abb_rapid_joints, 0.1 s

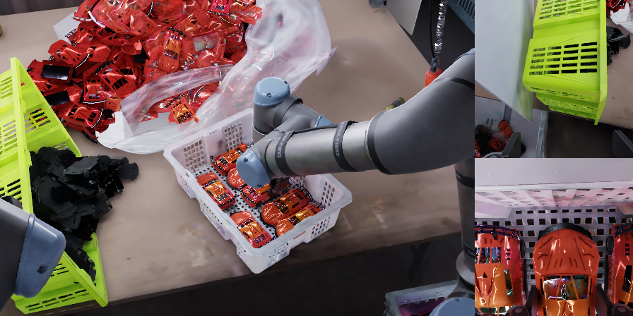R joints -69 -112 -110 -48 90 101, 562 -229 32, -1 1 -100, -99 -17 1, 57. L joints -44 -52 -111 -85 70 41, 373 363 425, 49 0 -87, 1 -100 0, 87. Camera -219 214 1095, 62 -29 -73, -42 -91 0
T_ROB_R: MoveAbsJ [-68.6,-112.5,-109.7,-48.0,90.3,101.0], vmax, fine, tool0;
T_ROB_R: g_MoveTo 57.3;
T_ROB_L: MoveAbsJ [-44.0,-52.5,-110.8,-85.1,69.6,41.3], vmax, fine, tool0;
T_ROB_L: g_MoveTo 87.1;

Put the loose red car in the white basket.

T_ROB_R: MoveAbsJ [-68.7,-112.4,-109.7,-48.1,90.4,101.0], vmax, fine, tool0;
T_ROB_R: g_MoveTo 33.7;
T_ROB_L: g_MoveTo 87.2;
